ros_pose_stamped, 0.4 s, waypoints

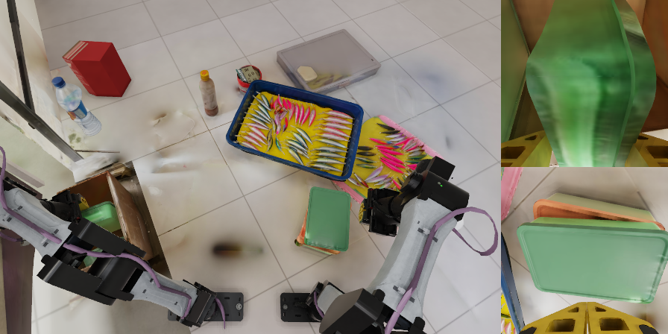R 204 -246 198, 21 17 -96, -97 20 -17, 0. L 204 460 155, 24 -13 -96, 89 43 16, 42. Camera -4 33 854, 46 0 -89, 1 -100 0
right_pose: {position: {x: 0.2035, y: -0.2456, z: 0.1984}, orientation: {x: -0.634, y: 0.762, z: -0.001, w: 0.135}}
right_gripper: {position: 0.0000}
left_pose: {position: {x: 0.2038, y: 0.4599, z: 0.1551}, orientation: {x: 0.534, y: 0.834, z: 0.009, w: 0.137}}
left_gripper: {position: 0.0416}

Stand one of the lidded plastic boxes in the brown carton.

right_pose: {position: {x: 0.2035, y: -0.2455, z: 0.1983}, orientation: {x: -0.634, y: 0.761, z: -0.001, w: 0.135}}
left_pose: {position: {x: 0.1966, y: 0.4586, z: 0.1338}, orientation: {x: 0.527, y: 0.840, z: -0.053, w: 0.118}}
left_gripper: {position: 0.0312}
